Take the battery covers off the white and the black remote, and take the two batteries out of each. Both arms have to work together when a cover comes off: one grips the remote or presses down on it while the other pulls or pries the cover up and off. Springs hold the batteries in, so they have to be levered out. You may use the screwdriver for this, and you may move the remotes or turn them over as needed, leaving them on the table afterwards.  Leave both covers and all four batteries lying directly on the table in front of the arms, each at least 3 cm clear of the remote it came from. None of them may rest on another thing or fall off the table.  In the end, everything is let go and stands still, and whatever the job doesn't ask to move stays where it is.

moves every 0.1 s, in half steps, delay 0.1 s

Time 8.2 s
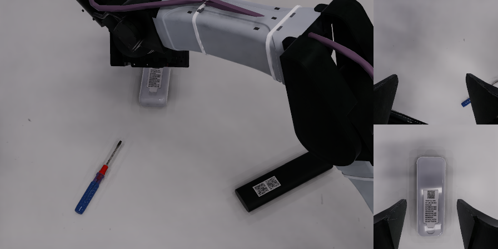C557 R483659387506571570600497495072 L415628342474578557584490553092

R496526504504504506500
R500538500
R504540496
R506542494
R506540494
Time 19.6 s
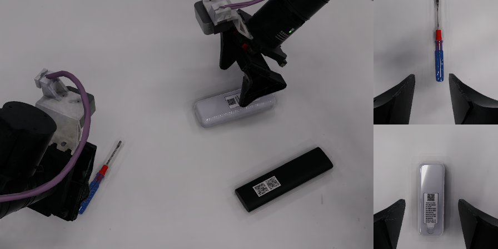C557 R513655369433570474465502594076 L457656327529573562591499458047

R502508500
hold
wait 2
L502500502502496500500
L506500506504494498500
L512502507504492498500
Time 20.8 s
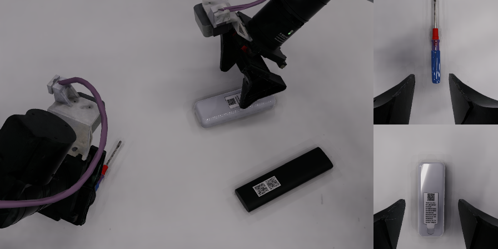C557 R514656369433570474465502594076 L459658327526574562592501460047

L513518515509496490500
L509526513506496492500
L509520511506496492500
L509514511506498492500
L509510511506498492500
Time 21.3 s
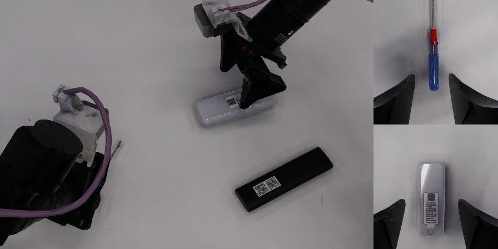C557 R514656369434570474465502594076 L459664327526573563592501461047

L508512508506498494500
L508510508504498496500
L506508506504498496500
L506508506504498496500
L504506504504498496500
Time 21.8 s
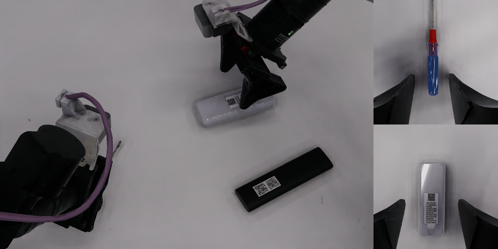C557 R514656369434570474465502594076 L460666327526573563592501461047

L502508502
L502508502
L502506504
L500506502
L500504500500498500494
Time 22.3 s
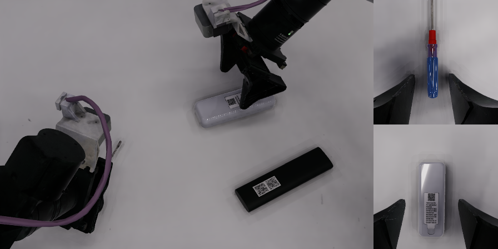C557 R514656369434570474465502594076 L460667328527572564592500461047

L498504500500498500494
L498506500500498500487
L496504500500498500487
L496504500500498500487
L496504498500498502487
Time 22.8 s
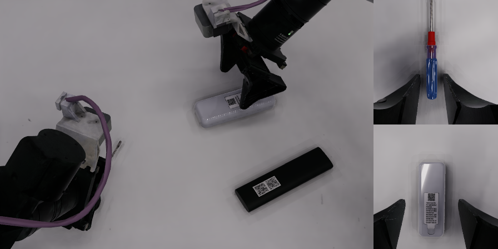C557 R514656369434570474465502594076 L460667328527572564592500461029

L496504498500498502487
L496504498500498502487
L496504498498500502489
L496504498498500502491
L496504498498500502492
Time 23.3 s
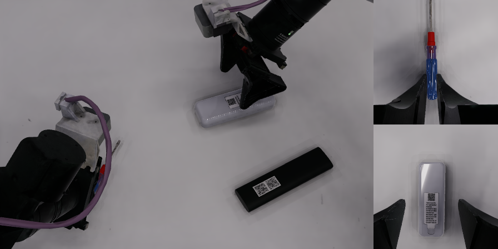C557 R514656369434570474466502594076 L460667328527572565592500462013

L498504496498502502495
L498504496498502502495
L498504498498500502504
L498504498
L498504498
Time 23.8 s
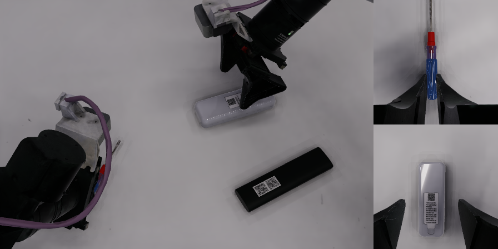C557 R514656369434570474466502594076 L460667328527571565592500462013

L498504496
L498504496
L496504496
L496504498
L496504496
L498498496
L498492496
L496476498
L494460498498496500500
L494450500498488502500
L498440506500478500500
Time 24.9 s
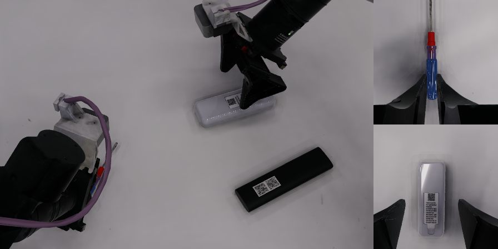C557 R514656369434570474466502594076 L458667326523574563593502463013

L511436521506464494500
L522436531511454489500
L526448535511446489500
L528454538511442489500
L532458538513442487500
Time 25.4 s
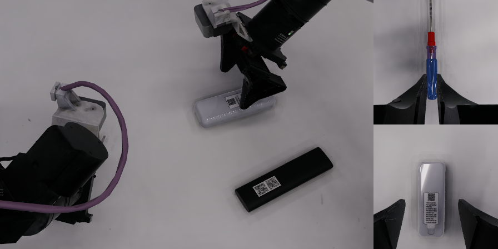C557 R514656369434570474466502594076 L459662327507576565598505483013

L534460538515442485500
L536470536515450485500
L538478536515458485500
L534492532515472487500
L533502528513482487500
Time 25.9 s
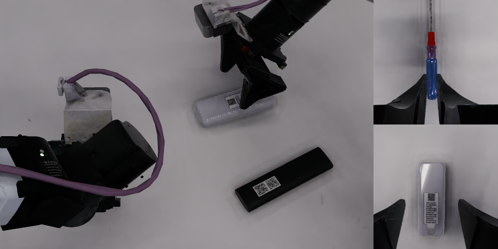C557 R514656369434570474466502594076 L464664330491575566600505509013

L529502526513490489500
L529502526515494487500
L525500521513496489500
L519500519513496491500
L513502513508498492500
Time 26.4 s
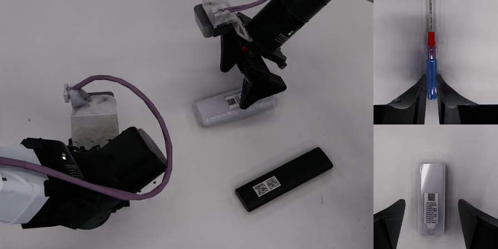C557 R514656369434570474466502594076 L465667332489573567599503512013

L510504509506498494500
L506504504
L504504500
L504504500500500498537
L504504498500500498537
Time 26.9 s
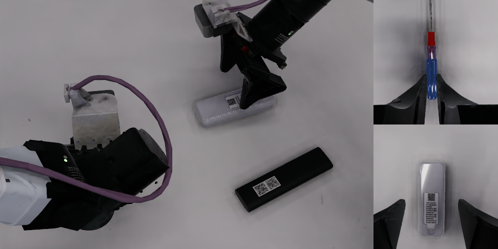C557 R514656369434570474466502594076 L466667333490571570599502513019

L504504498498500498530
L506504496
L506506496
L508506496
L506506496
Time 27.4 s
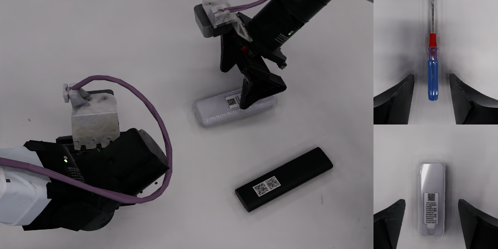C557 R514656369434570474466502594076 L466667334489570570599502513049

L506504496
L504504494
L500500492496500500500
L495494490494500502500
L493478488494502504500
L491462487492502506500
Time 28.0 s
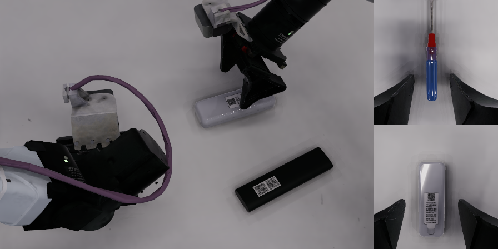C557 R514656369434570474466502594076 L466667334489571570599501514049

L502442492496504502517
L516422501500508498517
L547414515513516489512
L571414522519524483500
L591428521525536481500
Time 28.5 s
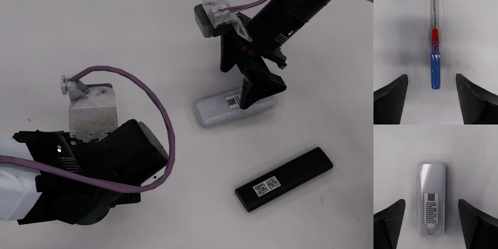C557 R514656369434570474466502594076 L467661332491572569600503509066

L607434524527544479500
L621436524531548474500
L623440521531550474500
L619446516531550474500
L616452512531550478500
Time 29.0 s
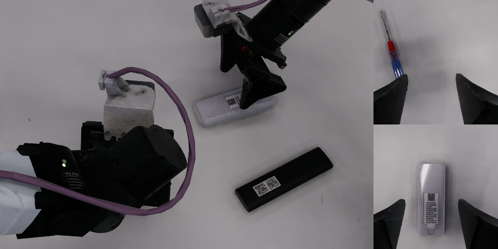C557 R514656369434570474466502594076 L482656332516564575598496482066

L614456512531550478500
L616456510531552478500
L616454508531552476500
L618448508531552476500
L618446504533552474500
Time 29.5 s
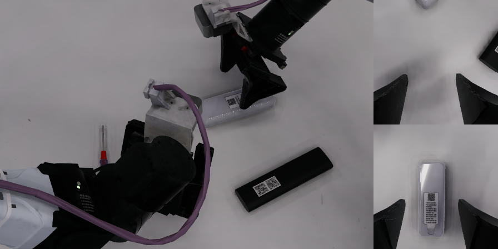C557 R514656369434570474466502594076 L497657332541554573589494455066

L618442502533554474500
L616442500533554474500
L616438500531554474500
L616436500532554472500
L616432502532552470500
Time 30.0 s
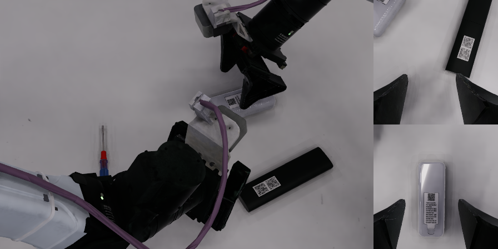C557 R514656369434570474466502594076 L512660330563546562571496430066

L600422505528540469500
L597414513528536467500
L591410517528530467500
L587416521526528469500
L575430522523522473500
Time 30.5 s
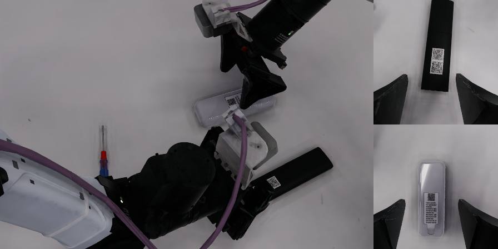C557 R514656369434570474466502594076 L523661329577539550555498417066

L563436521521516475500
L555436525519512475500
L549436525517508475500
L543436524515506475500
L539436526513502477500
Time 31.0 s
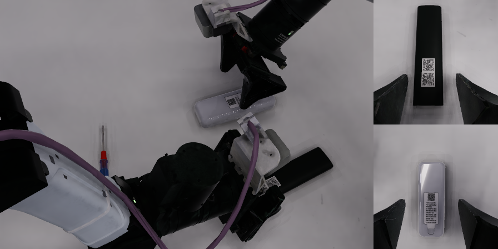C557 R514656369434570474466502594076 L526663329581537546549499413066

L535440526513502479500
L533442526513500481500
L533438526513500479500
L535436524513500479500
L535432526513500479500
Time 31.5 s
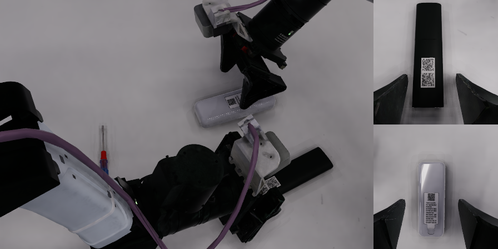C557 R514656369434570474466502594076 L526665329581538545549499413066

L535432524513500479500
L535432524513500479500
L535432524513500479500
L531436522513500481500
L517454517509500486500
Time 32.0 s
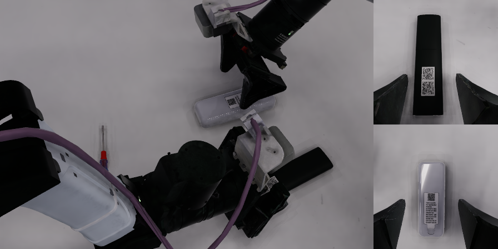C557 R514656369434570474466502594076 L530660331583531547549499413066

L508474508504500492500
L502488502
L502492498
L500494496
L500494498
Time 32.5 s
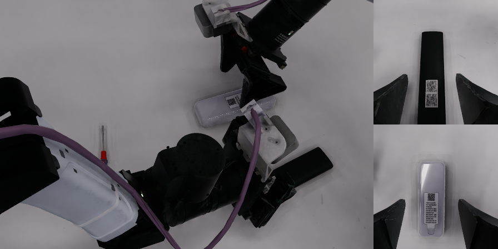C557 R514656369434570474466502594076 L531657332584528547549500413066

L500496498
L500496498
L500496498
L500496498
L500496498
hold
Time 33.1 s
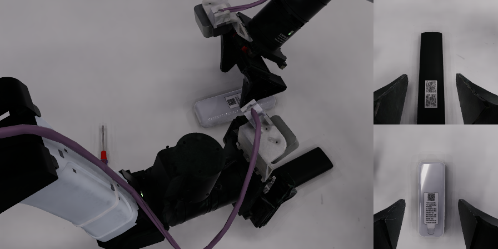C557 R514656369434570474466502594076 L531656332584527547549499413066

hold
L498504498
L498506498
L498504498
L498504500
L498506498
L500508500500500500500
L502510504502500498500
L504524506
L506536508
L504540506
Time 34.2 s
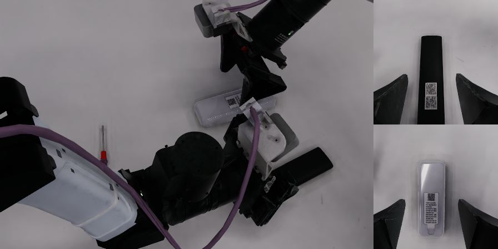C557 R514656369434570474466502594076 L532656333585525547549499413066

L500548506500498502500
L500540506
L500536506
L498540506500498502500
L496538506
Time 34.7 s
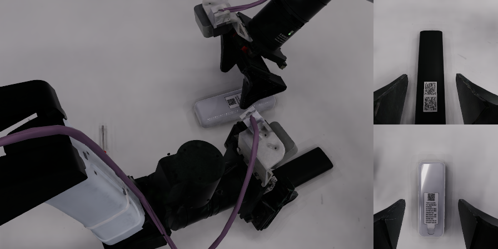C557 R514656369434570474466502594076 L532661333584525547549499413066

L496534504
L496534504498498504500
L494534504
L494532504
L494530504
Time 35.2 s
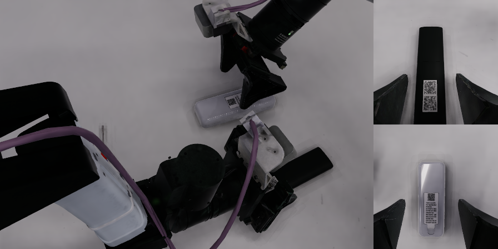C557 R514656369434570474466502594076 L532663333584526547549499413066

L494530504498498504460
L494526504500498504460
L496526504500498504460
L494528504498498504472
L494528504498498504477
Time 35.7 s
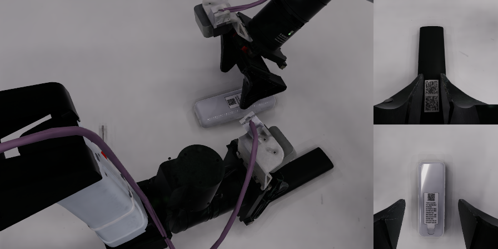C557 R514656369434570474466502594076 L532663333585524548549499413010

L492528502498498506491
L492528502496498508500
L490528501495498510500
L490528499495500510500
L490530499493500514500
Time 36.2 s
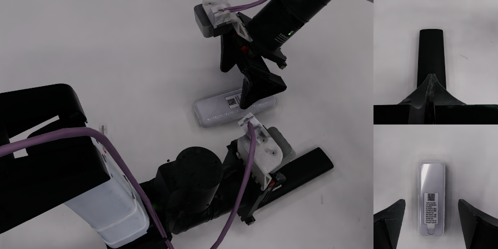C557 R514656369434570474466502594076 L533663333585522548549499413000

L490532499491500518500
L490530499491500518500
L488530497493500516500
L484530493493500516500
L482530491493500514500
L482530491493500514500
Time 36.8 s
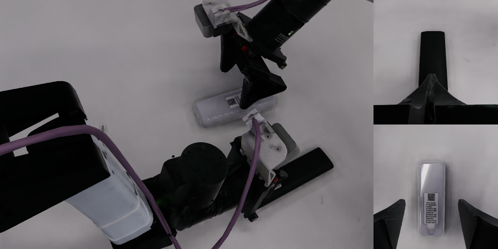C557 R514656369434570474466502594076 L534663334584524548550499413000

L482530491493500514500
L482530491493500514500
L482530491493500514500
L482520491493500514500
L482510491493500512500
L482500491495500512500
L484490491495500510500
L484492491496500508540
L488492493498500506540
L490492493498500504540
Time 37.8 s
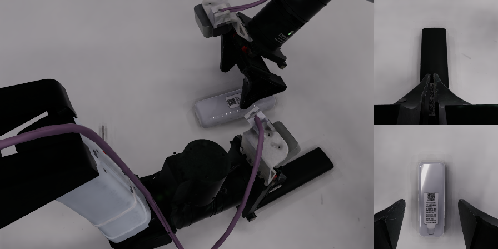C557 R514656369434570474466502594076 L532663335583528549551500414037

L495490490498502502529
L495490490500502502525
L497484490500502500515
L502468494502502492500
L506464494505502490500
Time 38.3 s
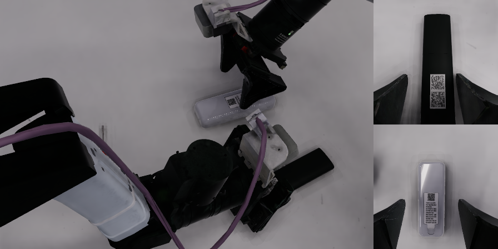C557 R514656369434570474466502594076 L530666334581534548551500414066

L508466496505502488500
L510472499505502490500
L508480500504502492500
L508484500504502492500
L508486500502502492500
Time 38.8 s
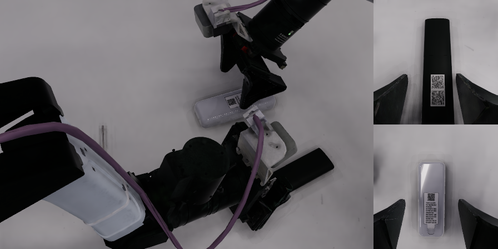C557 R514656369434570474466502594076 L530663334582532548551500414066

L506490500
L504496500
hold
L500504498
L500506500
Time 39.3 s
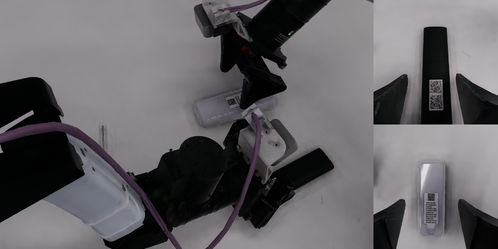C557 R514656369434570474466502594076 L531661334583528548550499413066

L500512500500500500500
L500516502
L500522500
L498534500
L496540498
L494544498498498508500
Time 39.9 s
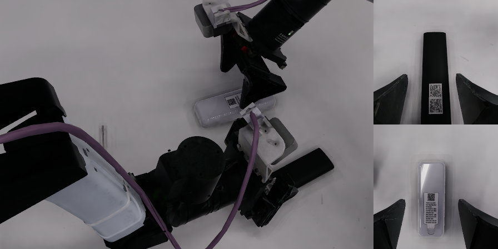C557 R514656369434570474466502594076 L532661334584525548550499413066

L494542498498498508500
L496538500498498506500
L494540502498498506500
L494540502498498508500
L492536502498498508500
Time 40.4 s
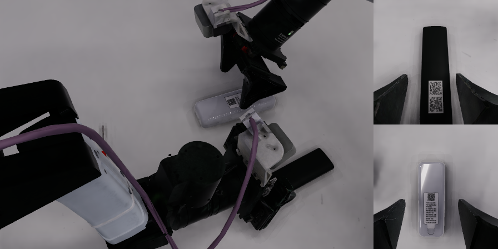C557 R514656369434570474466502594076 L532664334584526548550499413066

L494532500498498506500
L494530500498498506500
L494530500498498506500
L492532500498498508500
L492532500498498508500
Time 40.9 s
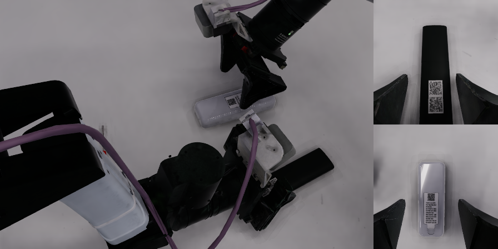C557 R514656369434570474466502594076 L532664334584526548550499413066

L492528500498498508500
L494518502
L498508500
L498508500
L498508500
L498508500
L498508500
L498508500
L498508500
L498508500
L498508500
L498508500
L498506500
L498506500
L498506500
L498506500
L498506500
L498506500
L498506500
L498506500
L498506500
L498506500
L498506498498500502470
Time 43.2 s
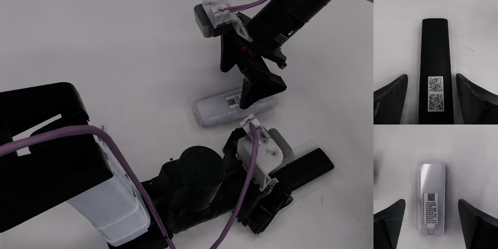C557 R514656369434570474466502594076 L531666334583528548550499413066

L498504496498500504470
L498504494498498504478
L498504492498498506500
L498504492498498506460
L498504494498500504460
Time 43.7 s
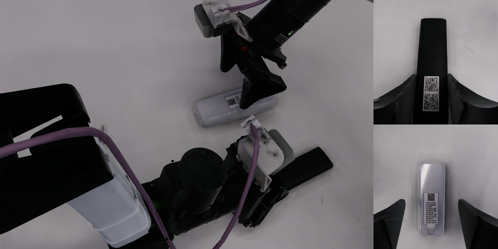C557 R514656369434570474466502594076 L532666333583528549551500414040

L498504494496502504461
L498504492496502504490
L498504492496502504490
L498504494496502504490
L498504494496502504490
L498504494496502504490
L498504492496502504490
L498504492496502504490
L498504492496502504490
L498504494496502504490
L498504494496502504490
L496504492496502506490
L496502492496502506490
L496496492496502508490
L496490492496502508490
L496478492496502504490
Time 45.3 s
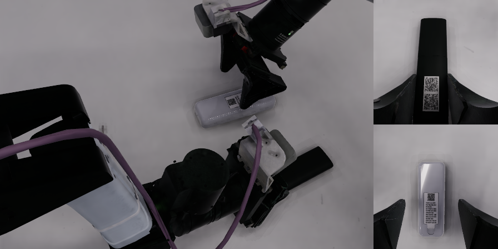C557 R514656369434570474466502594076 L532666333582529549552500414040

L498468494
L498462492
L500454492498504498490
R507500490502498502500 L500442492502508492490
R513500483504496502500 L498430492505512486490
